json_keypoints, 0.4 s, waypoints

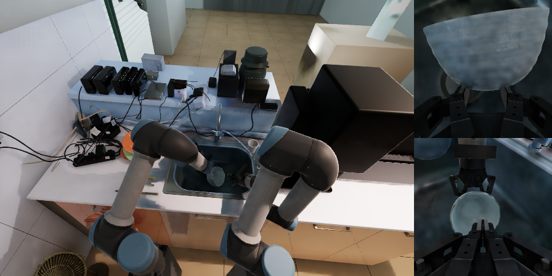R 463 -115 0, 53 56 -64, 78 -61 11, 1. L 549 20 -145, -27 -46 -85, -86 50 0, 46. Camera -122 6 973, 67 3 -74, 8 -100 2
{"right": {"points": [399.3, -182.7, 76.1, 454.5, -108.8, -1.4, 471.2, -121.9, 1.0]}, "left": {"points": [581.5, 75.1, -43.6, 521.1, 36.5, -145.2, 577.7, 3.5, -145.2]}}

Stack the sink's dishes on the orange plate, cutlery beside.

{"right": {"points": [372.2, -202.6, 121.1, 428.2, -129.2, 43.9, 443.8, -141.5, 46.1]}, "left": {"points": [586.7, 80.1, -28.5, 532.1, 51.6, -136.6, 588.7, 18.4, -136.6]}}
